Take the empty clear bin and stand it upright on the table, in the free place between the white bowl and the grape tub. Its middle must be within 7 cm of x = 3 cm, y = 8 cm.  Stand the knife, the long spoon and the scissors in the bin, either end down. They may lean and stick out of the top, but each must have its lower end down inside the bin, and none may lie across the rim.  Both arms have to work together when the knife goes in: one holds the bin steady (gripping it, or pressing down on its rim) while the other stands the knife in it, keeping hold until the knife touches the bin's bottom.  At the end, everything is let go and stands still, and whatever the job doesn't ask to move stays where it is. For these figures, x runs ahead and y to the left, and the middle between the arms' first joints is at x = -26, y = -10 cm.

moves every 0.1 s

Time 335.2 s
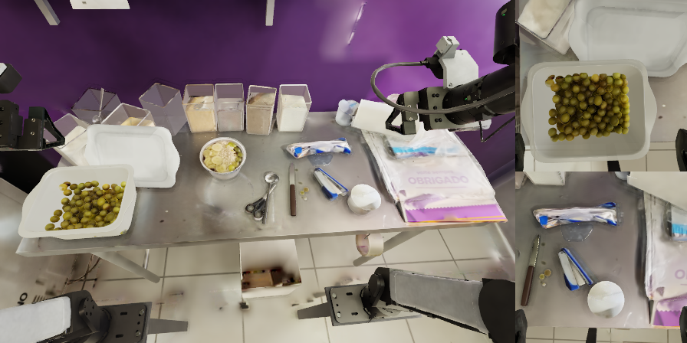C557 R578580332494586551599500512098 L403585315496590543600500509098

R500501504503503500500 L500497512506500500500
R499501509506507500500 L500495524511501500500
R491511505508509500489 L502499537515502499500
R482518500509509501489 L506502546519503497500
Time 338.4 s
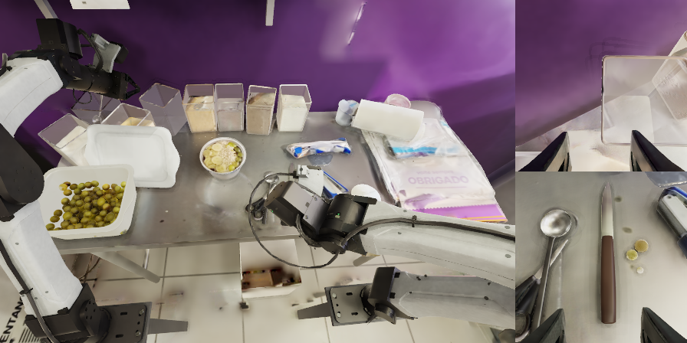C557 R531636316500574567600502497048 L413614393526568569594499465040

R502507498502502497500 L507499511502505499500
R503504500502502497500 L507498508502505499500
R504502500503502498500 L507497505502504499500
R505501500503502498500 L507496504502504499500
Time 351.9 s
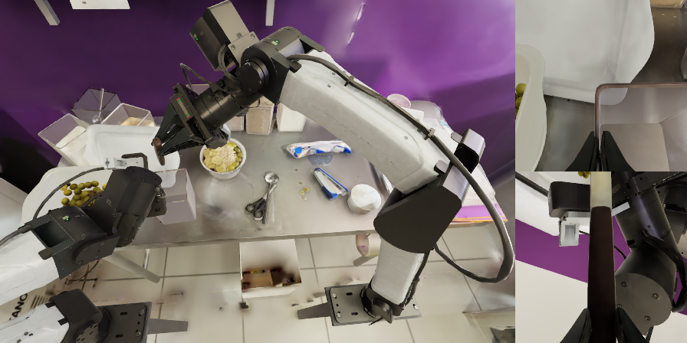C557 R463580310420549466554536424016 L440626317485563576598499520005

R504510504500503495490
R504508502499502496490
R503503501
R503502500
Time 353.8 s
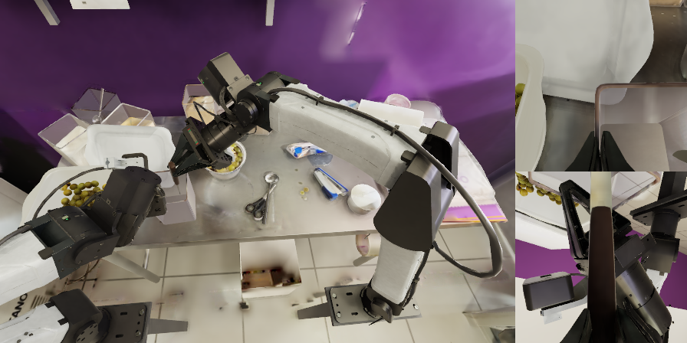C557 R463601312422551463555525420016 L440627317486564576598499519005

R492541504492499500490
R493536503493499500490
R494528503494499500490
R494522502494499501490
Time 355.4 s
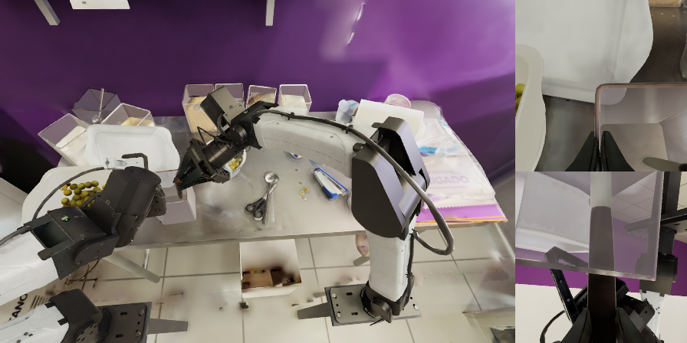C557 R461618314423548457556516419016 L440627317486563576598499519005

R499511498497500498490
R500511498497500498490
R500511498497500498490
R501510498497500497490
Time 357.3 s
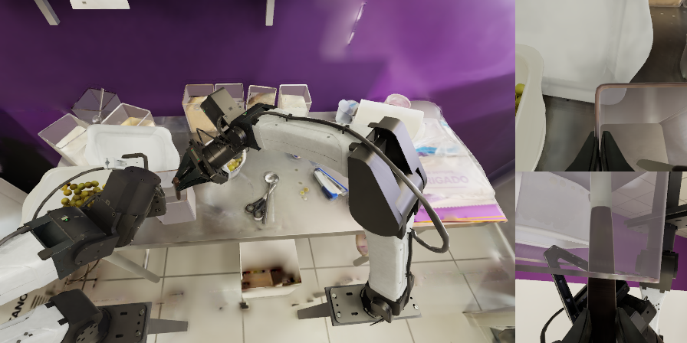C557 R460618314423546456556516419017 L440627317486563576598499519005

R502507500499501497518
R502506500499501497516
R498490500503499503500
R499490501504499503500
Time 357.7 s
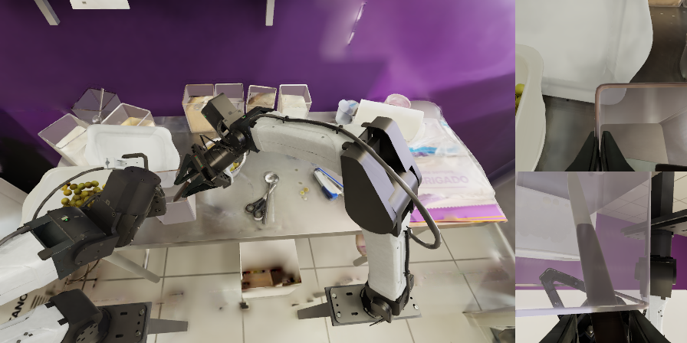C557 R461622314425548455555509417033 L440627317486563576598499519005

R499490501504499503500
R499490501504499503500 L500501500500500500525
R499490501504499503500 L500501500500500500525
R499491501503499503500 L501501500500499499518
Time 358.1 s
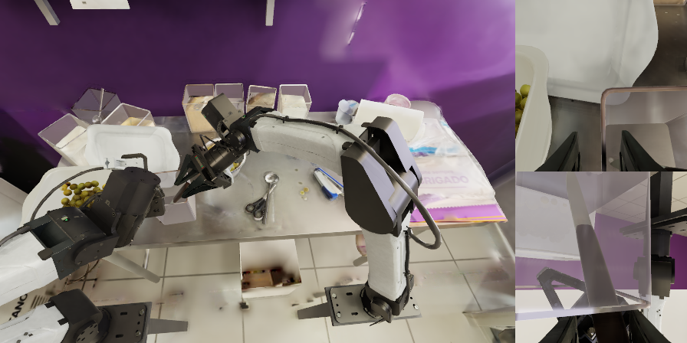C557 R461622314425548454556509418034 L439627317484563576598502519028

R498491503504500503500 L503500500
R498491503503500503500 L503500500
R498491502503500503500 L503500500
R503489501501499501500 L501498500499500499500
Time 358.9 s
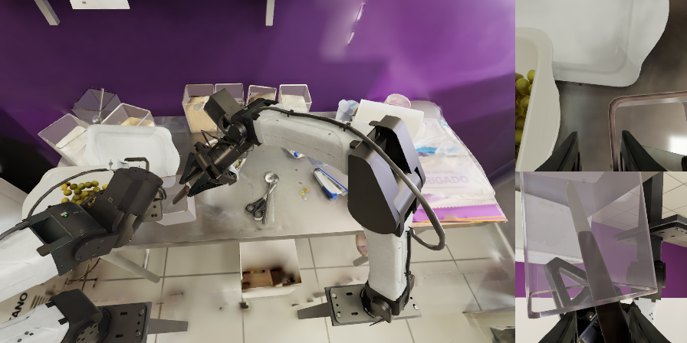C557 R466620314429553455558510419034 L438629313482571568598511515031

R533472510505493499500 L515447511505510495511
R529474508506491500500 L521438518510512491506
R525486504507489499500 L509436529515511487520
R522497502506488497500 L494439536517509486520
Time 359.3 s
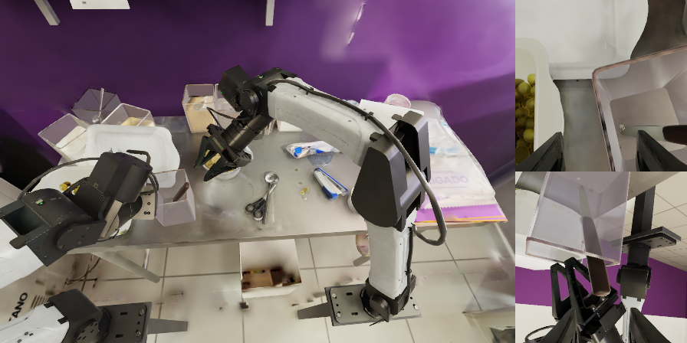C557 R474613320433561458564518425034 L437624313489576564599512504053

R518506502505488496500 L486443538518507487510
R516511503504489495500 L486444542519509488520
R516511504505489495500 L485444545521510489520
R515509505505490496500 L479444549522510491511
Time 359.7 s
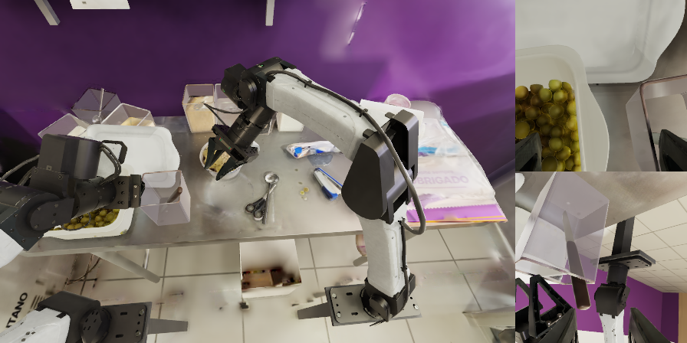C557 R480615322443571458573520435034 L427623316496580560600505500077

R510506503503492498500 L489445545523509493500
R511508504503492498500 L486445546523509495516
R513510506504491497500 L480444547523508496516
R509508505502494499500 L482444544524505497509
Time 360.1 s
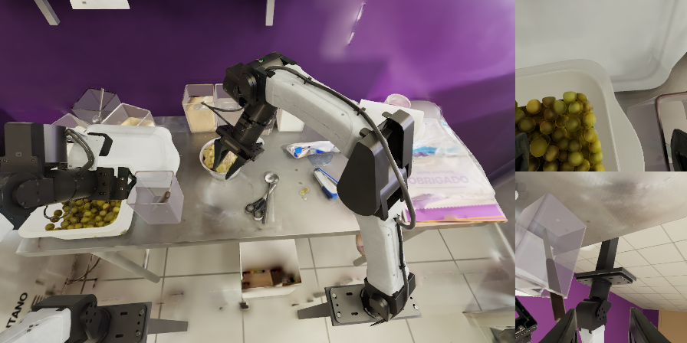C557 R484618324451577460580522445034 L419623321504581559600499495092

R509508506502494499500 L481444544524504499500
R515511508504492497500 L483445543524504500506
R521516512507488495500 L477445545523502500506
R528521517509486493500 L480446541523500501500
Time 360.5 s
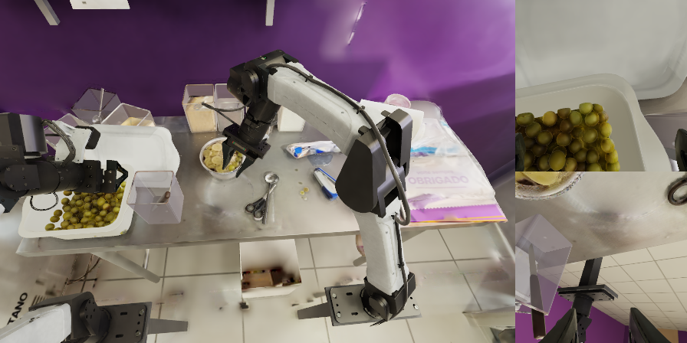C557 R489620326459583462586522453034 L414622324508580559600496492098

R533524518510485492500 L489446536523500502500
R524518513506489494500 L495447533523500503500
R524519511505489494500 L494447533522499503500
R526522510504489494500 L493448532522498503500
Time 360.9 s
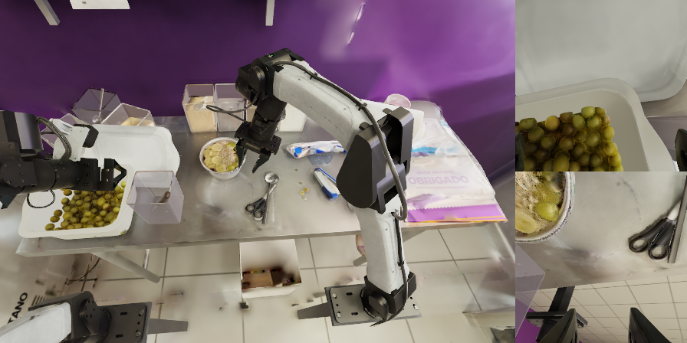C557 R500625333473591470594518470034 L413621325510579560599495490098

R526524509503490494500 L493448532522498503500
R526523509502492495500 L493454529520498503500
R520518510502493497500 L495464523517498502500
R515514509502494499500 L496474517513498501500
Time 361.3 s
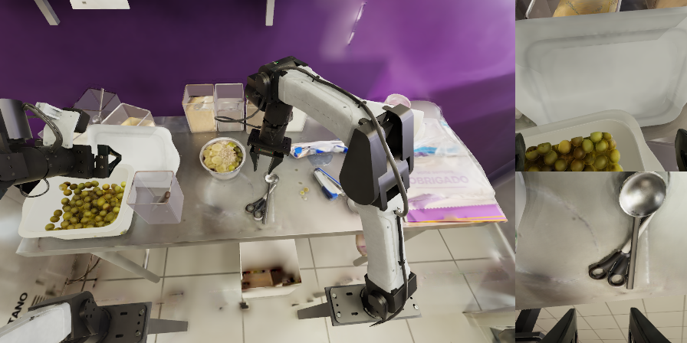C557 R509631335484594471597510479034 L412614330509573568599498490098

R510511507502496500500 L497482512509498501500
R507510505501497501500 L498488509506499501500
R504507504500498501500 L498493506504499501500
R500503504500500503500 L499497503
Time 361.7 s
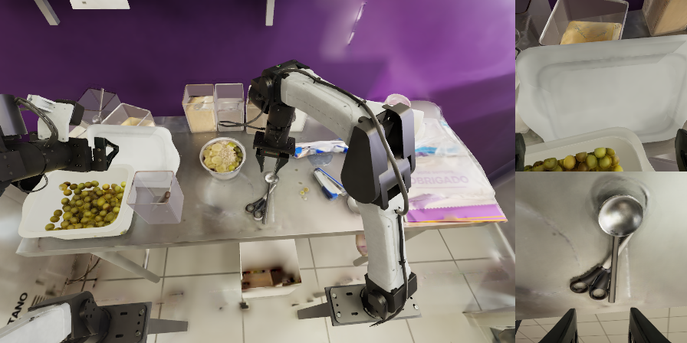C557 R513635337490596473599506485034 L412609333507568573600499491098

R500503503499501503500
R500504502499501503500
R501505501499501503500 L498502498
R502506501498501503500 L498502498
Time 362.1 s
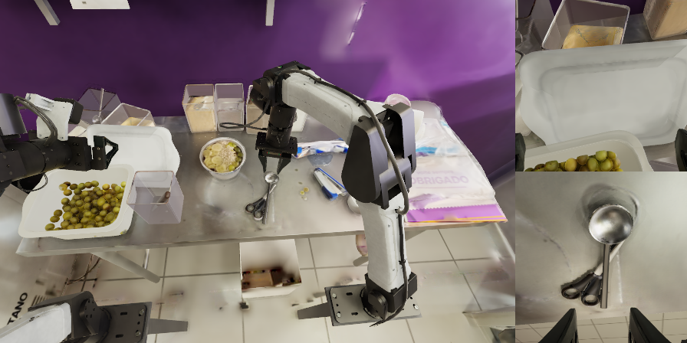C557 R515636338493596474599504488034 L411609334507566574600499492098

R499503501499502504500 L499503498
R497500501499503505500 L500503499
R495500500498503505500 L500503499
R493498499499503505500 L500503499
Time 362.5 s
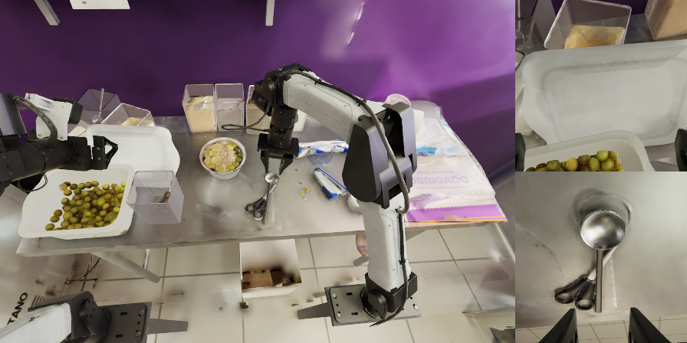C557 R517637338494596474599503489034 L411609334506566574600500492098

R493497500499503505500 L500503499
R493497500499503505500 L501503499
R494497499498503505500 L501503499
R495497499499503504500 L501502499
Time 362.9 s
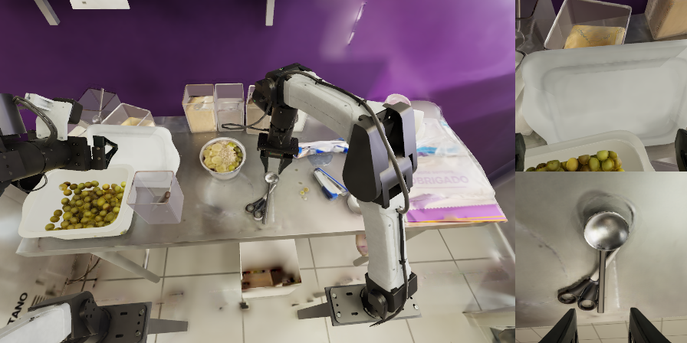C557 R516637338492596474599505488034 L411609334506567574600500492098

R496498499499502503500 L500503499
R497498499 L500503499
R498497499 L500503499
R499498499 L500503499
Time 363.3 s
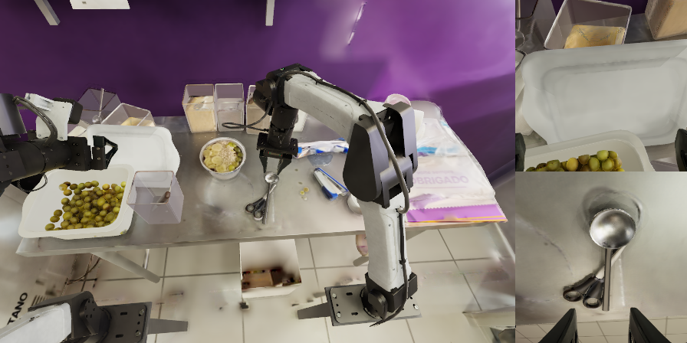C557 R515637338490596473599507487034 L411609334506567574600500492098

R500498500 L500502499
L500502499
L501502499
hold
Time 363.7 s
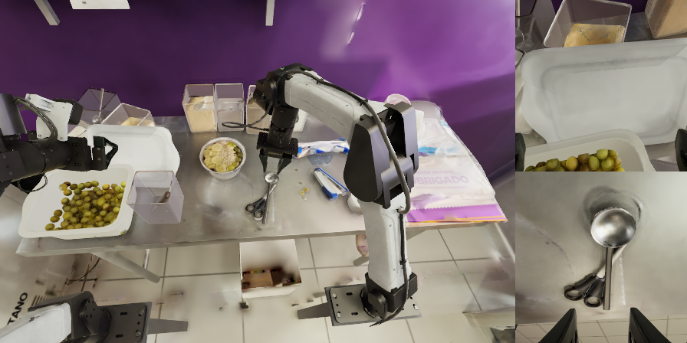C557 R515637338489596473599507486034 L411609333506567574600500492098

hold
R500505500499501499500
R499510499
R499523496496501497490
R499531494494501496490
R498535494493501496494
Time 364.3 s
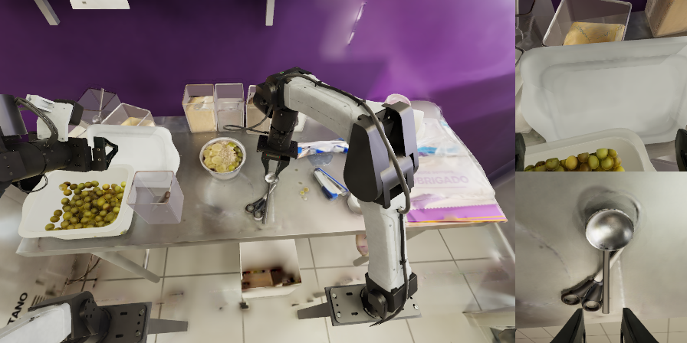C557 R515639338490595472599506485024 L411609333506567574600500492098

R499534495493500496500
R499536495493500496500
R499533495494500496500
R499531495495500497500
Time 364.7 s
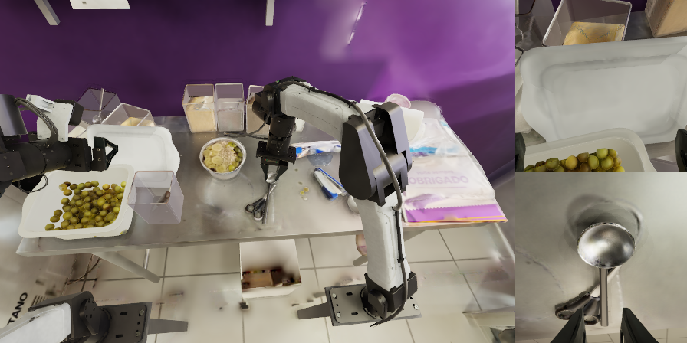C557 R516645337492595469599503484024 L411609333506567574600500492098

R499529495495499497500
R499527495495499497500
R499526495495499497500
R500526494495499497500
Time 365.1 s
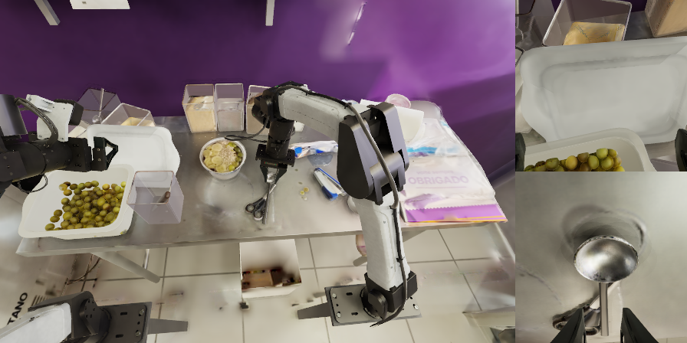C557 R516648337492595469599503483024 L411609333506567574600500492098

R501526493495499497500
R500525493495499497500
R500522494495499497500
R500520494495499497500
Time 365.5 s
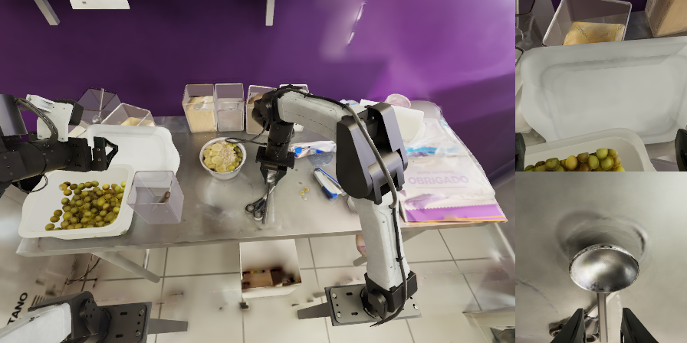C557 R516650337492594468599502483024 L411609333506567574600500492098

R500518494495499497500
R500517494496499497500
R500517494496499497500
R500517494496499497500
R500515494496499498500
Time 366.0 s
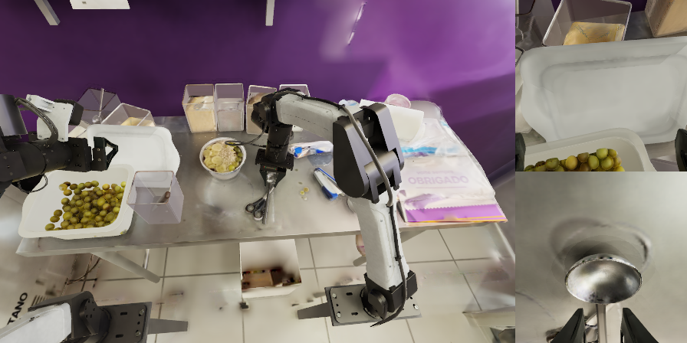C557 R516652336493594467599501483024 L411609333506567574600500492098

R500510495497499498500
R500503498
hold
hold
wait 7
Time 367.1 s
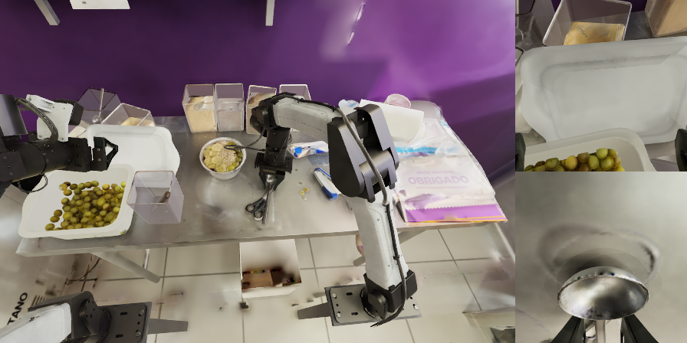C557 R516655335495593464599499484024 L411609333506567574600500492098

hold
hold
hold
hold
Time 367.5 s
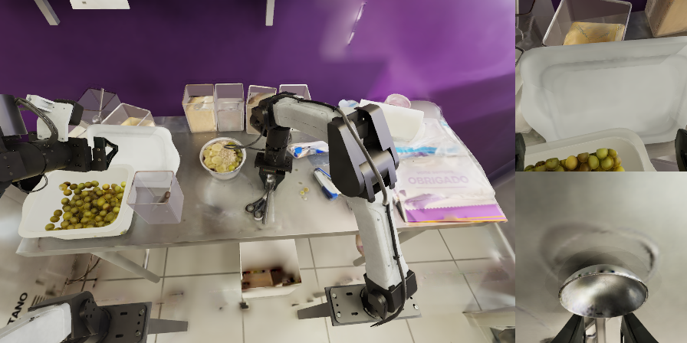C557 R516655335495593464599499484024 L411609333506567574600500492098

R500498500
R500496500
R500497500500500500476
R500498500500500500476
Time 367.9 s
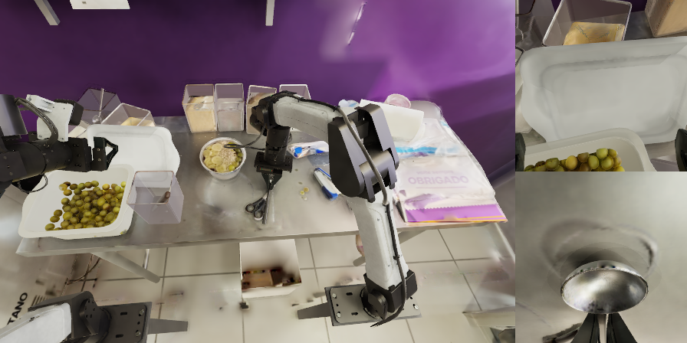C557 R516654335495593464599499484007 L411609333506567574600500492098

R500499500500500500492
R500499500500500500494
R500499500500500500494
R500499500500500500494
R499492496499501500494 L502502493499505499500
R499486493498502499494 L505504485497511499500
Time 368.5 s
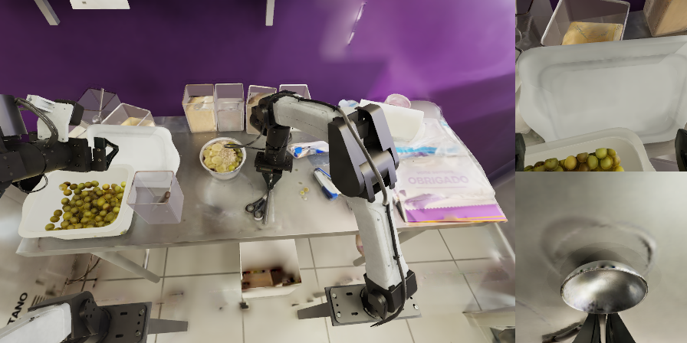C557 R516654335495593463599499484007 L411609333508567573600499490098

R492474496501501500494 L500504472497514499500
R484463500505501502494 L492503463497515499500
R482460502507500504494 L491502462497514499500
R480458503512499505494 L491501462497514499500
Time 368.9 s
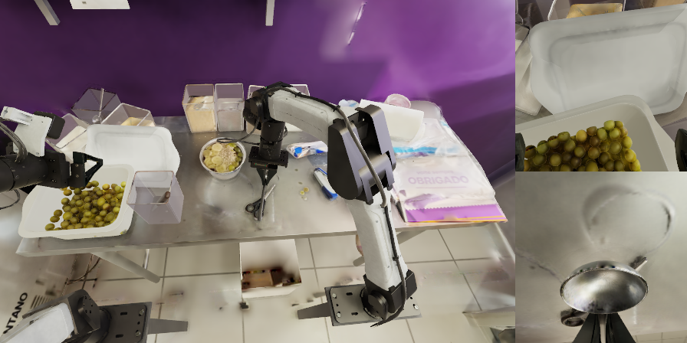C557 R512648335495594466599500485007 L406609324512568572599499484098

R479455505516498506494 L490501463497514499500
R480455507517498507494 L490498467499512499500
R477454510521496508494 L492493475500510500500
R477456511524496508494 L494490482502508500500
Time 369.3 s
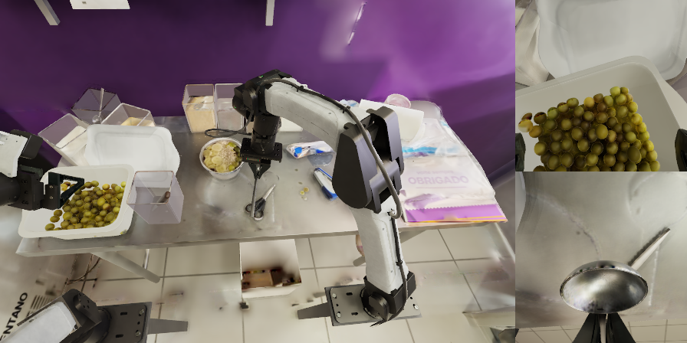C557 R505637335492597478599506490007 L400611313517571568598498478098

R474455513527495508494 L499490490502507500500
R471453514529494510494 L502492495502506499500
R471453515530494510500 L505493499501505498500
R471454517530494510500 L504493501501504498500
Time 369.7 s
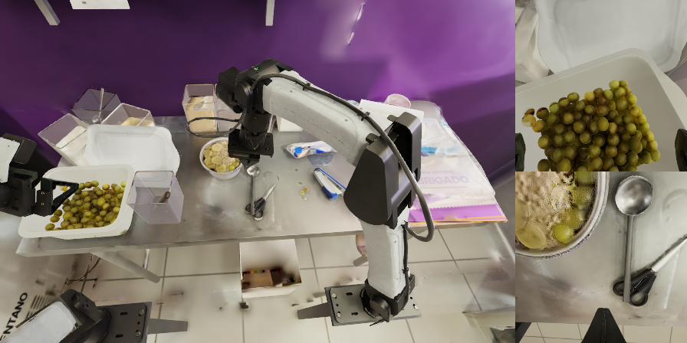C557 R497625335486599500599514501000 L399611311519571568597498475098

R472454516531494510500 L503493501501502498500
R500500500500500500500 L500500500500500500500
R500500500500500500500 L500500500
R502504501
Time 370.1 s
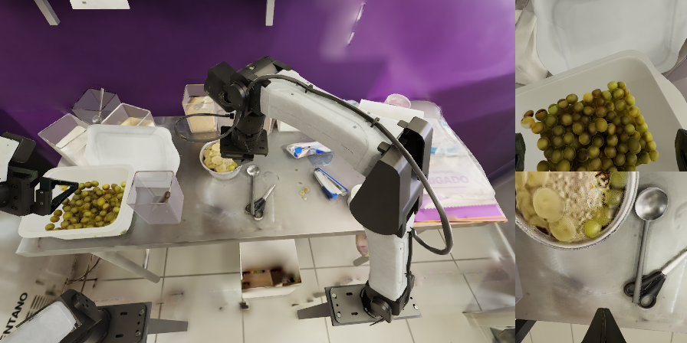C557 R494622334485599506599515507000 L399610311520571568596498474098

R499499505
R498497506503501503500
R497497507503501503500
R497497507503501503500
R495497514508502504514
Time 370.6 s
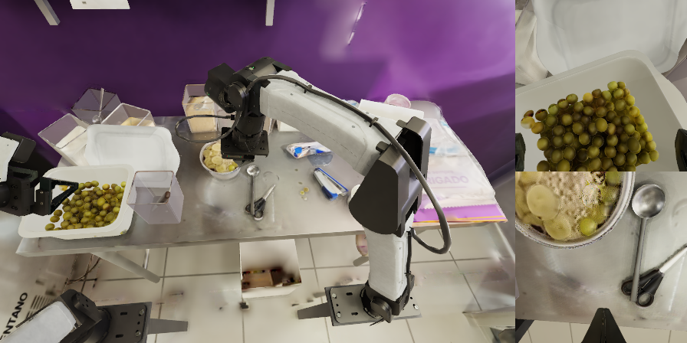C557 R494622333485599506599514506001 L399610311520571568596498474098

R492497519514503504506
R496501514519504503505
R501500508523505502500
R503497501528506502506
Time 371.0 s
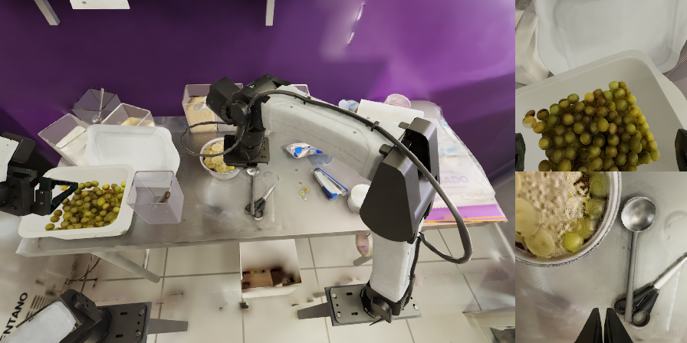C557 R496628334489598517599510506006 L399610311519571568597499474098

R501494501532506503505
R501496503534507503507
R502498506535508503505
R503501505535508503507
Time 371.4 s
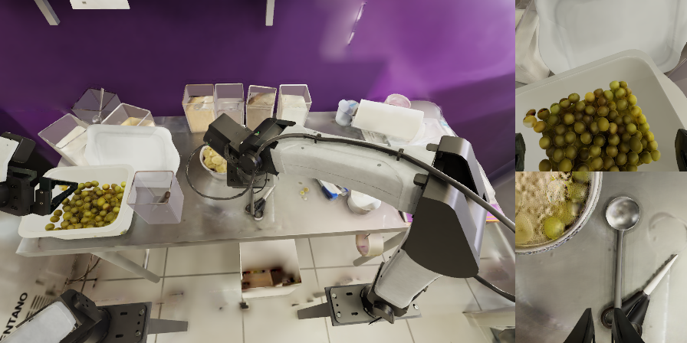C557 R499632329493592538600505506014 L399610311519571568597499474098

R503500503533507503505
R501495505527506505500
R499491507524506505500
R499489508521505506500
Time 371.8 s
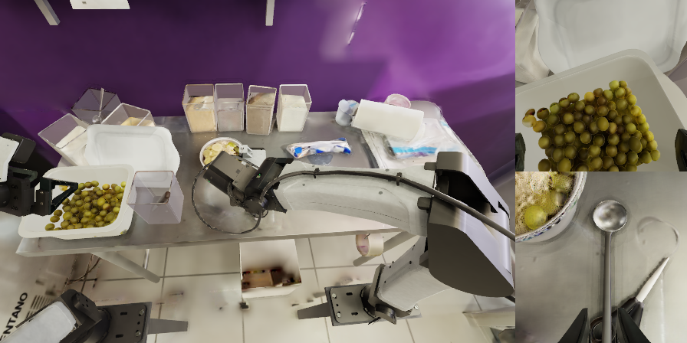C557 R502637325497581558600500505018 L399610311519571568597498475098

R500491504518504505500
R500492503515504504500
R500491503514504504500
R499489504512503505500
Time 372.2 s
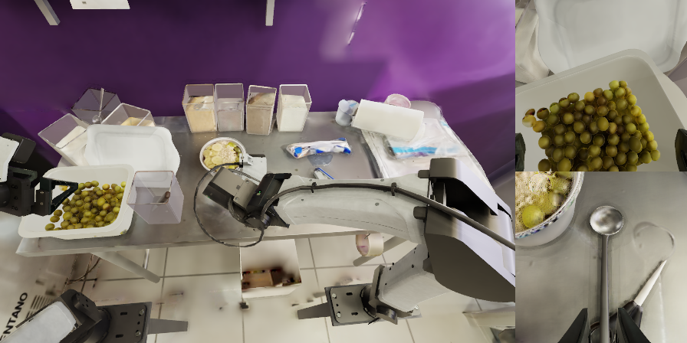C557 R502639324498575566600499504018 L399610311519571568597498475098

R501491503510503504505
R501492502509502504505
R501492501509502504500
R500493500508502503500
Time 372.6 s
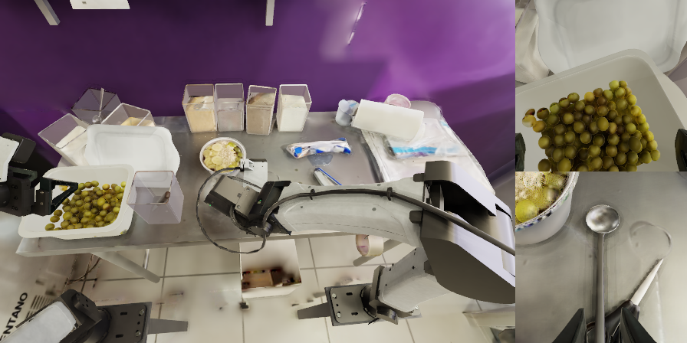C557 R503640323499573569600498504023 L399610311519571568597498475098

R499490502507502504500
R499489504507502504500
R500490504506502504500
R500490503505502504500
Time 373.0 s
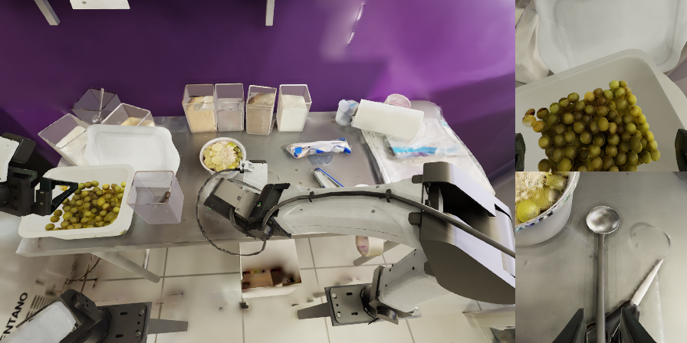C557 R503640323499571570600498504023 L399610311519571568597498475098

R500490503505502504500
R499491503504501504500
R499494502503501503500
R499497501
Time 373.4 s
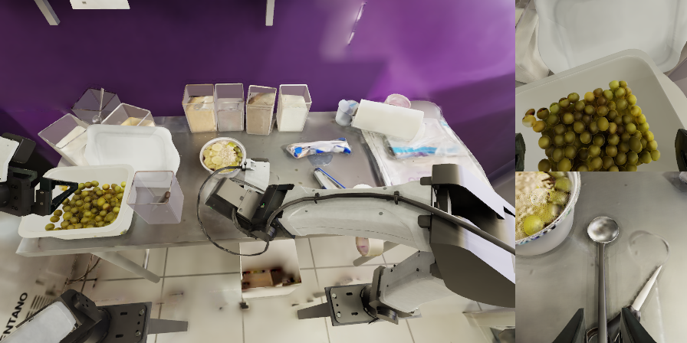C557 R503638324497568573600502503023 L399610311519571568597498475098

hold
hold
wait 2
R497505502500499500500
R493508505500499502500
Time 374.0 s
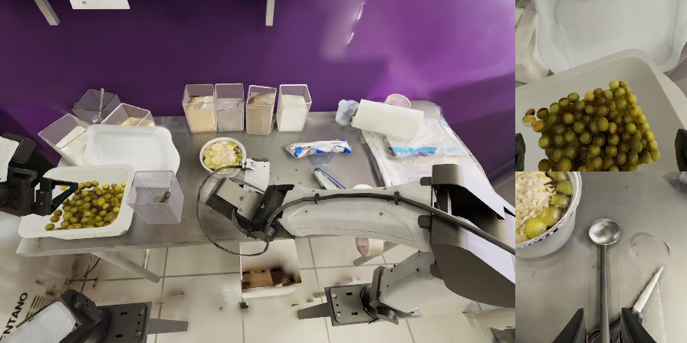C557 R502637324496568574600503502023 L399610311519571568597498475098

R495521509499499500500
R498531511
R500538511496499496500
R501532509496500496500
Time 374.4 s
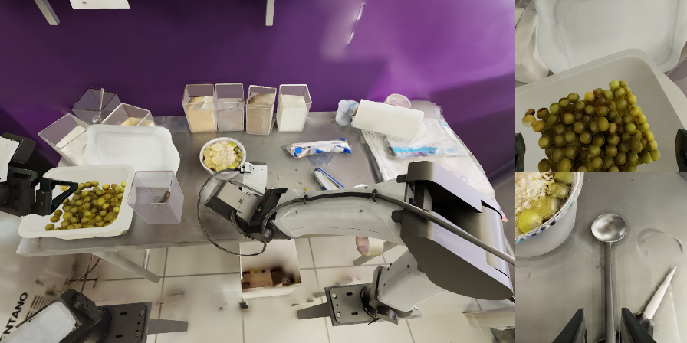C557 R502644326497567574600503502023 L399610311519571568597498475098

R499525507497500498500
R499523504497499499500
R500524503497499498500
R502524503496499497500
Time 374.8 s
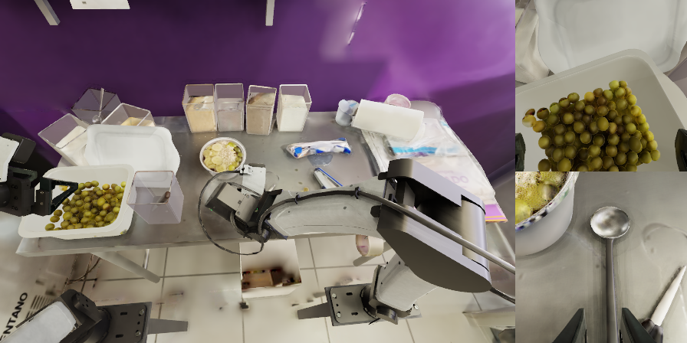C557 R501648327497567574600503502023 L399610311519571568597498475098

R502521502496499497500
R503519502496499497500
R504520501496499497500
R505522500496499497500
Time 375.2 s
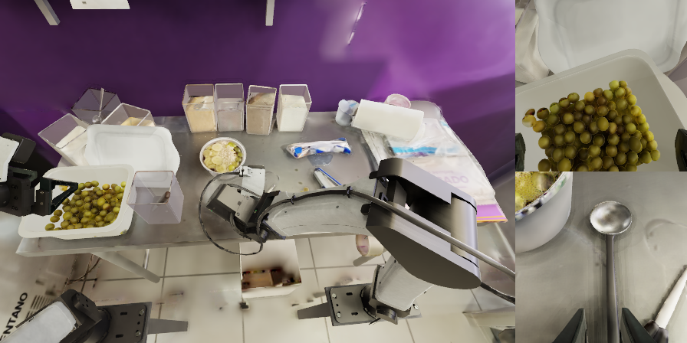C557 R501650328497567574600502502023 L399610311519571568597498475098

R505523500496499496500
R504519500496499497500
R503516501496499497500
R503513501496499497500
